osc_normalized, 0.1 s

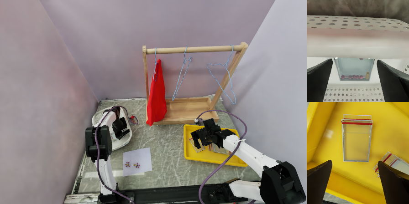R 278 -228 88, 43 16 -89, 35 -94 0, 85. L 403 339 31, 4 -10 -99, -91 -41 0, 79. Camera -53 73 893, 66 -1 -75, -5 -100 -3

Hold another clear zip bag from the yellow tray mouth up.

[0.000, 0.000, 0.000, 0.000, 0.000, 0.000, -0.98, 0.000, 0.002, 0.021, 0.000, 0.000, 0.000, -0.85]
